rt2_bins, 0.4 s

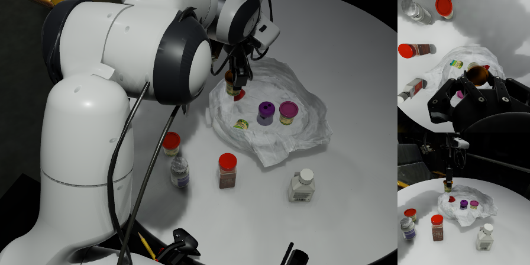R 636 70 157, -3 -1 -100, 80 59 -3, 50. Camera -90 -233 1101, 48 27 -83, 48 -87 0

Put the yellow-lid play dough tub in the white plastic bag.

0 137 119 100 128 122 126 181
